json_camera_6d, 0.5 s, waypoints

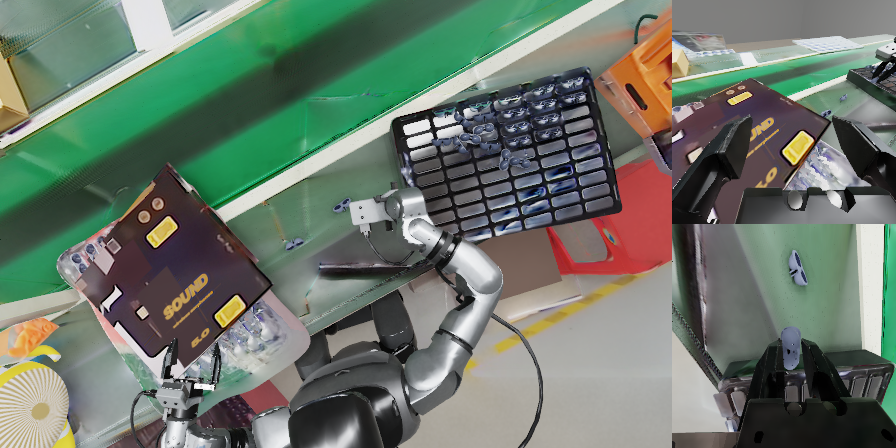R 103 -39 926, -16 -3 99, -19 -98 -6, 18. L -283 245 835, 9 -97 25, 99 7 -7, 80. Camera 1032, -3 -1 -100
{"right": {"position": [0.103, -0.039, 0.926], "rotation": [-0.968, 0.202, -0.151, -0.195, -0.979, -0.062], "gripper": 0.018}, "left": {"position": [-0.283, 0.245, 0.835], "rotation": [-0.054, -0.251, -0.966, 0.995, 0.071, -0.074], "gripper": 0.080}}

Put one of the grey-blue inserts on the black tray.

{"right": {"position": [0.172, -0.063, 0.924], "rotation": [-0.988, 0.038, -0.151, -0.027, -0.997, -0.071], "gripper": 0.000}, "left": {"position": [-0.283, 0.245, 0.835], "rotation": [-0.053, -0.252, -0.966, 0.995, 0.071, -0.074], "gripper": 0.080}}
